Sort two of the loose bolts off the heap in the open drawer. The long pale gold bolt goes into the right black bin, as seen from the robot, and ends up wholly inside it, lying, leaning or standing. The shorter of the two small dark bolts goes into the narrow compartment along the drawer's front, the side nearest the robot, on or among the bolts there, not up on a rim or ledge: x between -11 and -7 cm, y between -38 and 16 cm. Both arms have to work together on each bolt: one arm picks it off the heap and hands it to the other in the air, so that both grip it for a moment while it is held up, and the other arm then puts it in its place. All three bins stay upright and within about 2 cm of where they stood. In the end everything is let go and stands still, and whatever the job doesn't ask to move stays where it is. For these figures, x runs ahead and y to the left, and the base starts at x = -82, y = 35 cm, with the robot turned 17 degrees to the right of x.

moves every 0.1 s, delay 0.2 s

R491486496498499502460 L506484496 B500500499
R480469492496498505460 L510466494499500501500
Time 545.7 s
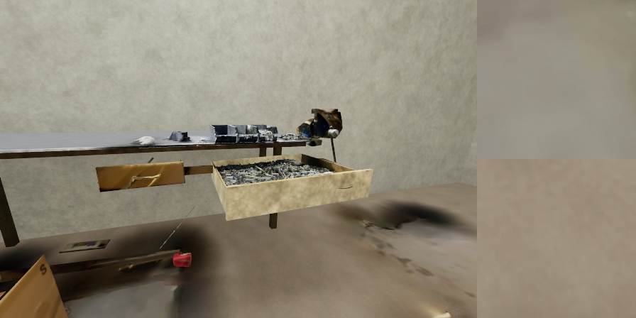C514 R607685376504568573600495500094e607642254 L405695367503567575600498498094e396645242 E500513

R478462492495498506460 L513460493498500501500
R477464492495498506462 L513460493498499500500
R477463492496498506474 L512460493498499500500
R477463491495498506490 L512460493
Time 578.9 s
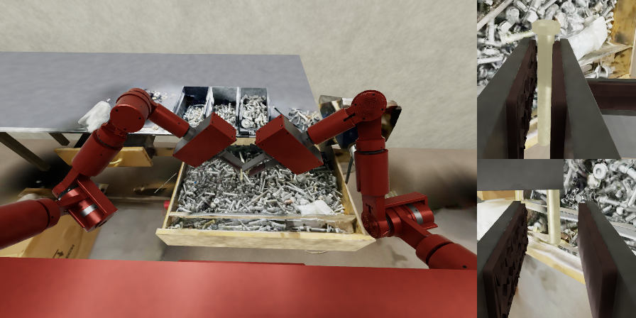C552 R505613327430571503571570496022e581610290 L503617333570571496571429497006e404601305 E500552

R497503499e506501501
R497503500e506501501
R497504500
R497503500
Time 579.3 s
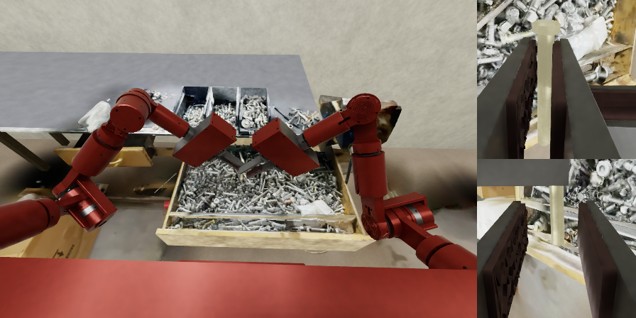C552 R503614326430571502571570497022e581611290 L503617333570571496571429497006e404601305 E500552

R497503500
R497503499
R497503499
R497503499
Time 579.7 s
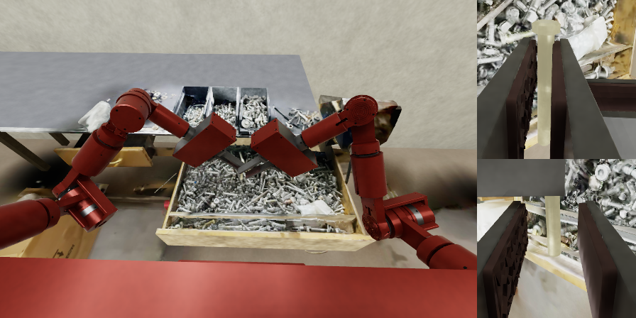C552 R502615327430571503571570496022e581611289 L503617333570571496571429497006e404601305 E500552

R497503500
R497503500e505500501
R497503500e506500501
R499502500
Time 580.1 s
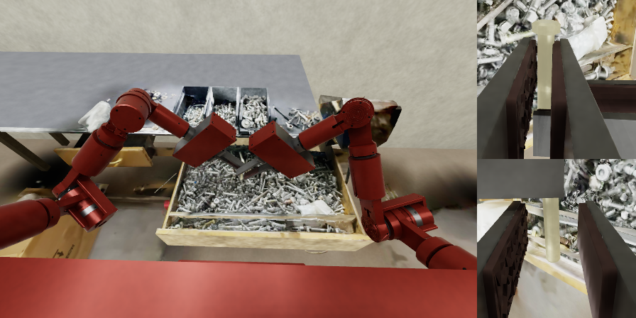C552 R500617326430571502571570497022e581612289 L503617333570571496571429497006e404601305 E500552

hold
hold
hold
R500499500500500500478
R499499500500500500478
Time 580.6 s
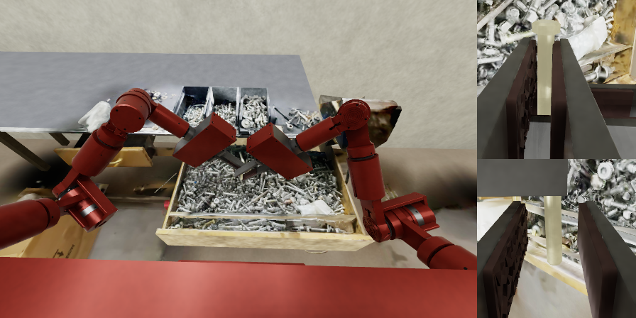C552 R500617326430571502571570497022e582612289 L503617333570571496571429497006e404601305 E500552

R500500499500500500493
R500500500500500501494
R500500500500500500495
R500499500500500500495
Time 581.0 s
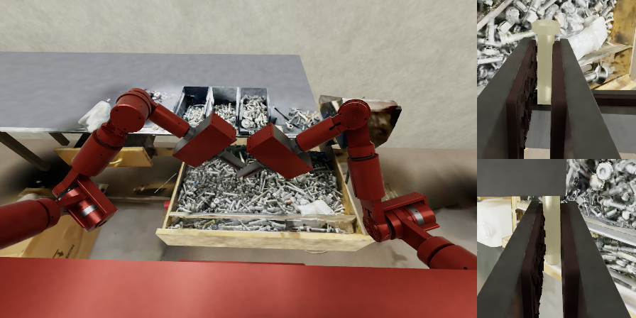C552 R500618326430571502571570498006e582612289 L503617333570571496571429497006e404601305 E500552

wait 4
L500499500500500500517
L500499500500500500517
L500500500500500500509
hold
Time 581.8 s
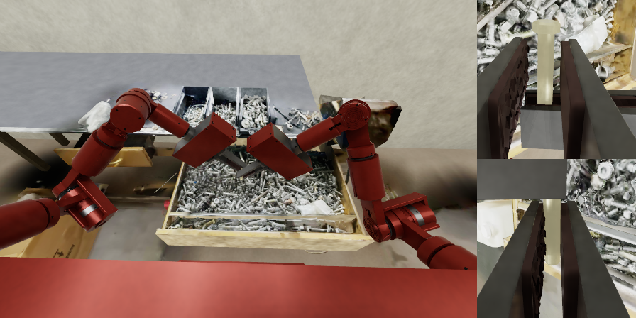C552 R500617326430571502571570496006e582612289 L503617333570571496571429497022e404601305 E500552

hold
hold
R502498500 L495496500500499501500
R504495500 L490492501499498501500
R506494500 L489492501499497501500
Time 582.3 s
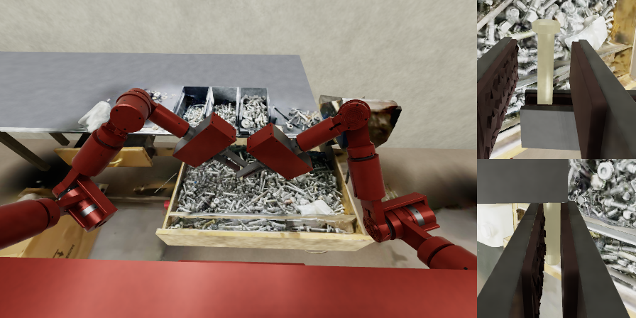C552 R500617326430571502571570497006e582612289 L502616333570571496571430498022e403601305 E500552

R506494500 L490492501
R507493503500501499495 L491498501498494503500
R508491505501501498495 L493504503495489505500
R506493504 L496504502497492503500
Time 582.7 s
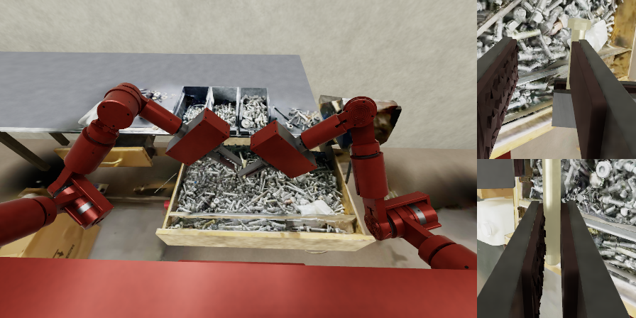C552 R503615326430571502571570497006e583611290 L498614333569573499573431504022e402600305 E500552

R505494506502500498495 L498506502497493503500
R506493509503500497495 L499510502496490505500
R505493510503500497495 L498510502496490505500
R505495511503501496495 L499509502496491504500
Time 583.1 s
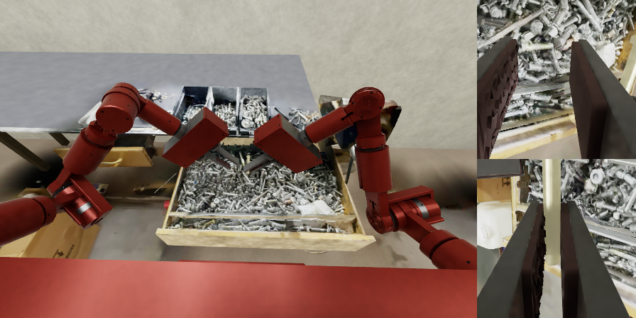C552 R506611329432574505574568499006e584607294 L495617335563578505576438520022e403600305 E500552

R504495512504501496495 L499509502496490504500
R504494513504501496495 L500509502497491504500
R504495510503500496495 L500507501498493503500
R503496510503500496495 L499506501497493503500
